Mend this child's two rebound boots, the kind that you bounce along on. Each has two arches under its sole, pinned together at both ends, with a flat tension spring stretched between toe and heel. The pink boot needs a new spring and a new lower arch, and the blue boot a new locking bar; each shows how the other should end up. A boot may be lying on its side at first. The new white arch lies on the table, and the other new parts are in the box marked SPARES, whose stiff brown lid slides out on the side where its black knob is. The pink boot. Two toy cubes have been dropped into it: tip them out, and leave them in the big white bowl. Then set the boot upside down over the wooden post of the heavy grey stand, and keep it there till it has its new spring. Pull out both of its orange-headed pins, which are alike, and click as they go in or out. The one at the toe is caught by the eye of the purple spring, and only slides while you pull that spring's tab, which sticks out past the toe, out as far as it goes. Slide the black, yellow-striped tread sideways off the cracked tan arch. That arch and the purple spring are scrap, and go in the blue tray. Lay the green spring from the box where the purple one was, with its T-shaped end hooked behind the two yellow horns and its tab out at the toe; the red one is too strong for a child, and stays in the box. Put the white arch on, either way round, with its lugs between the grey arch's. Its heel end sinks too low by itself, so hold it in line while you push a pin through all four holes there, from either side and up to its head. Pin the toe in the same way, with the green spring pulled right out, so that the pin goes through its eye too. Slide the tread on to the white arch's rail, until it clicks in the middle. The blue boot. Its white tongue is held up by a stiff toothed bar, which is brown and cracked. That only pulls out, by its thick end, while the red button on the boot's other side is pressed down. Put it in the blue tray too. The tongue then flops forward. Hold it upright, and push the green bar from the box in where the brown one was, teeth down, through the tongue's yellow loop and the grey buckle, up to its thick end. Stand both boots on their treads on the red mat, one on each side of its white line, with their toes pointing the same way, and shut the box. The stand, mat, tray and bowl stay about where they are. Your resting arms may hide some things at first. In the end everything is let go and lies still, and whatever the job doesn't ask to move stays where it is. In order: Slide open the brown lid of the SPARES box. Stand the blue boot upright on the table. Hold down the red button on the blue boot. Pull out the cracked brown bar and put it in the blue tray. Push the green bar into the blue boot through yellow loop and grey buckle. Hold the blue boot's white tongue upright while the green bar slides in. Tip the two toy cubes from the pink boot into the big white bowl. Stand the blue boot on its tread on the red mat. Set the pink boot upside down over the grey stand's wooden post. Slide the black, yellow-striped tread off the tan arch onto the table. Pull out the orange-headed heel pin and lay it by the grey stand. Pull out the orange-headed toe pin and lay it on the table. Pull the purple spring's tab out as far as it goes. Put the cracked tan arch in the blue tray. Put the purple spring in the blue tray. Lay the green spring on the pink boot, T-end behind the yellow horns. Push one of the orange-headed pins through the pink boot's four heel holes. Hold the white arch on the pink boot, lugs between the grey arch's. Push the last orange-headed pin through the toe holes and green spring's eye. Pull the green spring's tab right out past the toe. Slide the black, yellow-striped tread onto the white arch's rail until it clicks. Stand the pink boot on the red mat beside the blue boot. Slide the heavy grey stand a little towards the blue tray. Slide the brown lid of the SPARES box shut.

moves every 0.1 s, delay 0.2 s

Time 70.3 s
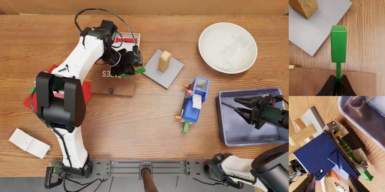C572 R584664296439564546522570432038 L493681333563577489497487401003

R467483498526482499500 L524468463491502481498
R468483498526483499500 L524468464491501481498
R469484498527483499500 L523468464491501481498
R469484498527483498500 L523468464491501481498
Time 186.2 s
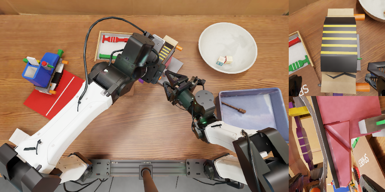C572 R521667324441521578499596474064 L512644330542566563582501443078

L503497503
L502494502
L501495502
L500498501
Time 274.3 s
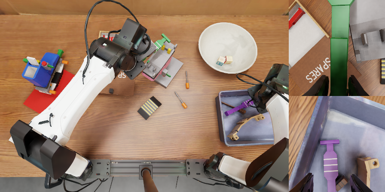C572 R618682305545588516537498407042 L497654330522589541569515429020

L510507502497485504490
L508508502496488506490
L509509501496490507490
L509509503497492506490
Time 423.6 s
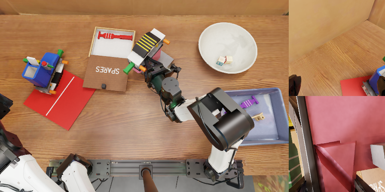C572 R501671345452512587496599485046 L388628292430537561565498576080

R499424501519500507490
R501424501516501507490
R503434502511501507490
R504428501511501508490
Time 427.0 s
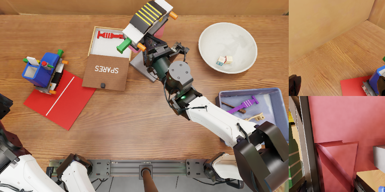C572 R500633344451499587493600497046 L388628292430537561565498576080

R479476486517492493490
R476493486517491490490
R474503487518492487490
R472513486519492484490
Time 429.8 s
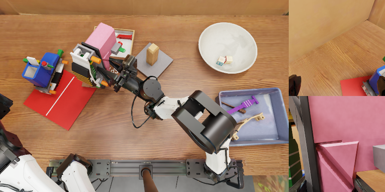C572 R466648330419471550547517586046 L388628292430537561565498576080

R491485495506497502490
R491486495504497503490
R492486496503497504490
R492486496503497504490
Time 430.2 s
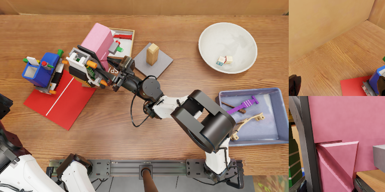C572 R465647330418470548548508587046 L388628292430537561565498576080

R494488496502497503490
R496493497501498502490
R498497499
hold
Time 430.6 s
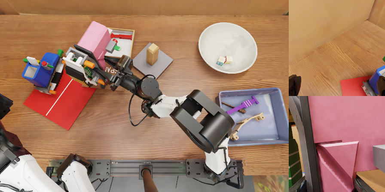C572 R463644329418466546547506588046 L388628292430537561565498576080

hold
hold
hold
R493505497506500497490
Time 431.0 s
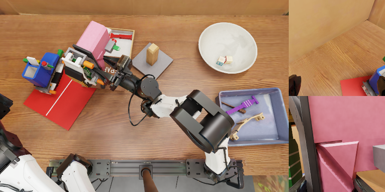C572 R463643329418466545546506589046 L388628292430537561565498576080

R486508493514500493490
R480512489520501490490
R478513486524501488490
R477513486526501488490
R478512488528502488490
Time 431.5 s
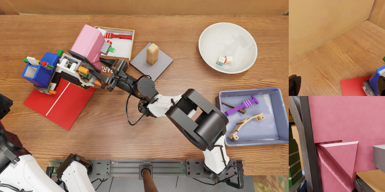C572 R459646328415466541545494589046 L388628292430537561565498576080

R479513489528502488490
R479515489528502488490
R478516488527502488490
R477517488527502488490
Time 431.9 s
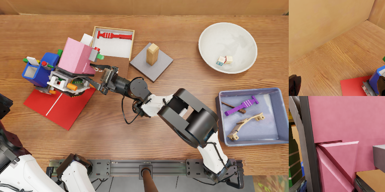C572 R452648325411466531542467584046 L388628292430537561565498576080

R477517487528502489490
R478517488528501489490
R478518489528501489490
R478518489528501490490
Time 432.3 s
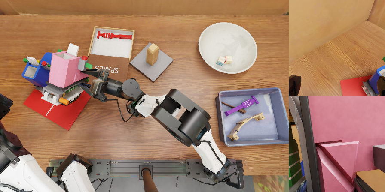C572 R445653322408469523537443573046 L388628292430537561565498576080

R478517488529500491490
R477517487529500491490
R477518487529499491490
R477518487529499491490
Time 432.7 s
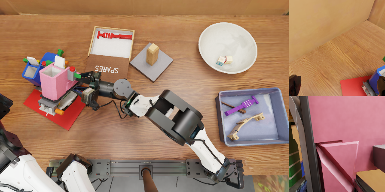C572 R437657320404475514529423556046 L388628292430537561565498576080

R478519488529498492490
R478519487529497492490
R477521487529496491490
R479521487527496490490
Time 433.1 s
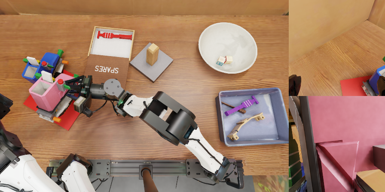C572 R429662317402482506519408536046 L388628292430537561565498576080

R485514489522496493490
R493513493515497497490
R497513497510498499490
R499516499506499498490
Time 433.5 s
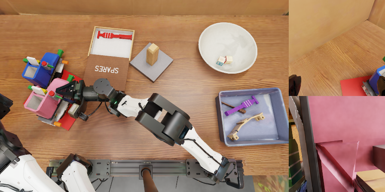C572 R423668314400493499507402516046 L388628292430536561565498576080

R500515499504499498490
R500508499503499499490
R500505499
R500504499
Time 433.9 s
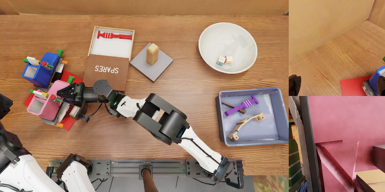C572 R422673313400495498505401512046 L388628292430536561565498576080

R500506499
R500509499
R500509499
R500505499
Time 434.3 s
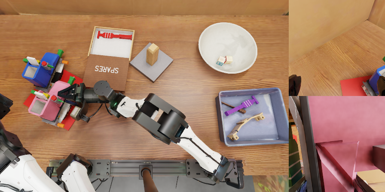C572 R422675313400495498505401512046 L388628292430536561565498576080

R500501499
R500498499503499501490
R500497499503499501490
hold
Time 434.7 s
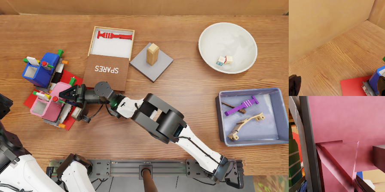C572 R422677313400495498505401512046 L388628292430536561565498576080

hold
hold
hold
hold
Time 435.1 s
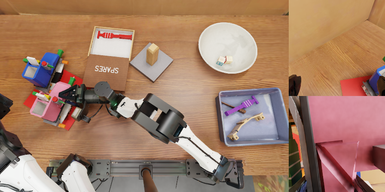C572 R422676313400495498505401510046 L388628292430536561565498576080

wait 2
R500504502
R501508502499500500490
R501509502
R502511502
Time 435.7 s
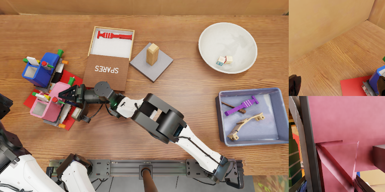C572 R422676313400494497506401509046 L388628292430536561565498576080

R502511503
R502509504
R501507504
R501507504
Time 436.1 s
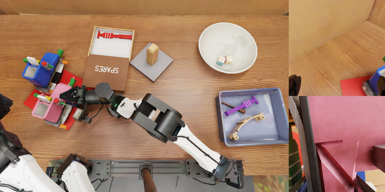C572 R422680313400494496505401509046 L388628292430536561565498576080

R501508504
R502506503
R502505503
R502503503
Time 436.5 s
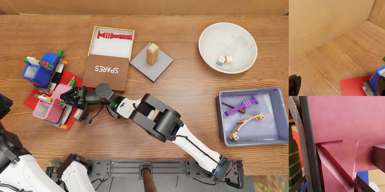C572 R422681313400494496505401509046 L388628292430536561565498576080

R502503503
R502503503
R502503503
R502503502
R501502501
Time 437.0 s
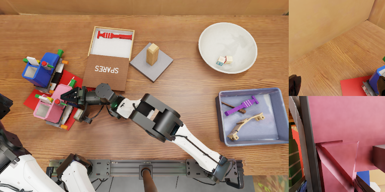C572 R422682313400494496505401509046 L388628292430536561565498576080

R501502501
R501502501
R501502501
R501501501
R501501501
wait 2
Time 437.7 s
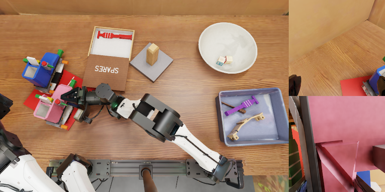C572 R422682313400494496505401510046 L388628292430536561565498576080

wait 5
R500504500
R500505500
R500505500
R500504500
R500504500
R500504500
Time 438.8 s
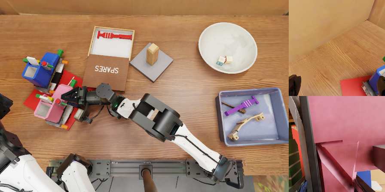C572 R422682313400494496506401510046 L388628292430536561565498576080

R500503500
R500503500
R500502500
R500502500
R500502500
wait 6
R500501500500500501528
R500501500500500501528
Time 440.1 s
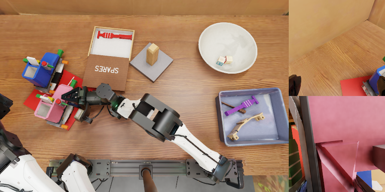C572 R422683313400494496506401510046 L388628292430536561565498576080

R500502500499500500522
R501508499
R501509499
R501509499
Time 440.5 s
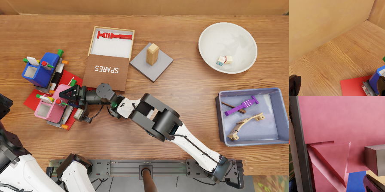C572 R422681313400491496508401509072 L388628292430536561565498576080

R504514498499500496500 L504495499499501501500
R506520498499500495500 L507491497498503501500
R507519497499500495500 L517488501496507501500
R507519497499500495500 L525481507496511502500
R510507498501500497506 L529480513495512502460
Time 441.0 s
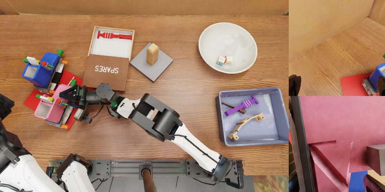C572 R422681313400492496507401510072 L389629292431540560565499576080

R512493498502499500506 L530485516494512502460
R522493498 L528492518494511500471
R529492498500499500500 L525496518494509499489
R533489499 L523500521494509499495
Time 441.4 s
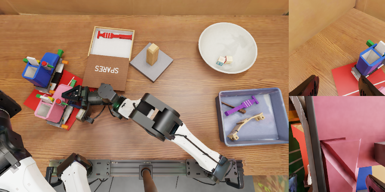C572 R424684313400494497506401511077 L400628296442546567576502565038

R533480499 L522503523494509499500
R535475496499500502500 L521504523495508499500
R537476493496501501500 L520504524495508499500
R538477495492503499500 L518505525496508499500
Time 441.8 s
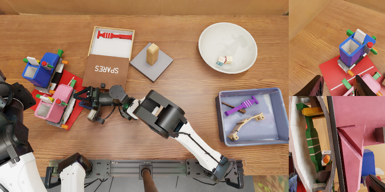C572 R436688314400497498503401513078 L411633305455555570586505551031

R539478499490506499500 L517506525496508499500
R540478502489507499492 L518507527497508498500
R541478503488508499492 L519507530498509498500
R541480504487508498500 L518508531498510499500
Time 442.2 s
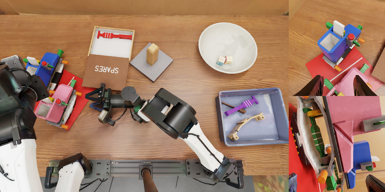C572 R448687312400500502500403523076 L418639312464562570591506541031

R540481506486509498500 L517508530497510499500
R540481508486510499500 L516510530497510499500
R540484508485510498500 L516510531498510499500
R541486509484511498500 L516509532498510499500
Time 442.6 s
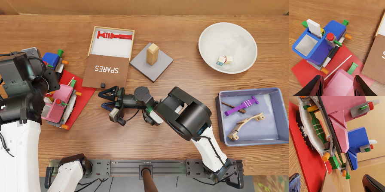C572 R461685313401505510499407537070 L424646320473568569595507531031

R541486510484512499500 L516510532498511499500
R540485511484512499500 L515510534498511499500
R540487511484513499500 L515510534499511499500
R540486512484513500500 L515510534499510499500
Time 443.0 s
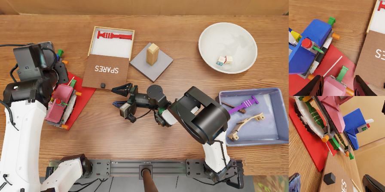C572 R475685316403511520501415553070 L429654329481572566597506521031

R539487512484514500500 L515511533499510498500
R539488513483514500500 L514512534499510498500
R538488513483515501500 L514513535499510498500
R538487515483515501500 L514513535499510499500
